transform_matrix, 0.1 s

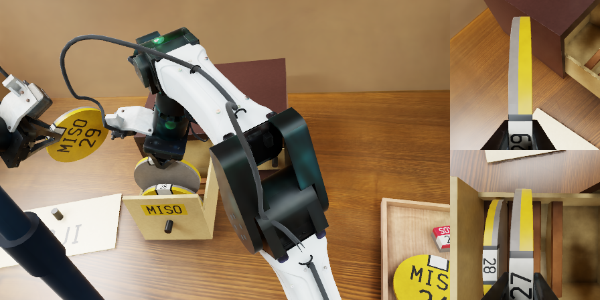R 320 83 203, -1 40 -92, 100 9 3, 12. L 316 278 270, 67 -32 -67, -60 -76 -25, 12. Camera -116 -201 700, 66 24 -71, 18 -97 -16
right matrix: -0.095 0.995 -0.007 0.320 0.912 0.090 0.401 0.083 0.400 0.032 -0.916 0.203; gripper: 0.012
left matrix: 0.425 -0.604 0.674 0.316 -0.571 -0.757 -0.318 0.278 0.702 -0.249 -0.667 0.270; gripper: 0.012

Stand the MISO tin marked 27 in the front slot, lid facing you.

right matrix: -0.079 0.996 -0.047 0.323 0.922 0.090 0.376 0.085 0.379 -0.013 -0.925 0.167; gripper: 0.000
left matrix: 0.425 -0.604 0.674 0.316 -0.571 -0.757 -0.319 0.278 0.703 -0.249 -0.667 0.270; gripper: 0.000
